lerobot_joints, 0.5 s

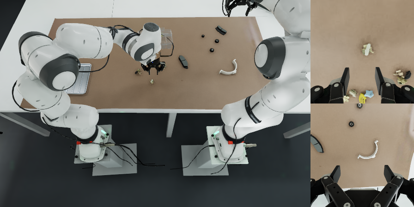R joints -1 -5 1 -99 -3 91 4, 520 -410 337, -6 -6 -100, -3 -100 6, 87. L joints -9 -1 -42 -132 0 132 133, 346 35 80, 0 0 -100, 2 100 0, 45. Camera -302 3 987, 43 2 -90, 1 -100 -2
{"right_j1.pos": -0.9, "right_j2.pos": -5.2, "right_j3.pos": 0.8, "right_j4.pos": -98.8, "right_j5.pos": -3.0, "right_j6.pos": 90.7, "right_j7.pos": 3.7, "right_grip.pos": 99, "left_j1.pos": -9.0, "left_j2.pos": -1.0, "left_j3.pos": -42.1, "left_j4.pos": -132.3, "left_j5.pos": 0.2, "left_j6.pos": 132.0, "left_j7.pos": 133.0, "left_grip.pos": 52}

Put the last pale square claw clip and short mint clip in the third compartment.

{"right_j1.pos": -0.9, "right_j2.pos": -5.2, "right_j3.pos": 0.8, "right_j4.pos": -98.8, "right_j5.pos": -3.0, "right_j6.pos": 90.7, "right_j7.pos": 3.7, "right_grip.pos": 100, "left_j1.pos": -9.1, "left_j2.pos": -1.9, "left_j3.pos": -42.1, "left_j4.pos": -136.8, "left_j5.pos": -0.4, "left_j6.pos": 136.0, "left_j7.pos": 133.2, "left_grip.pos": 52}
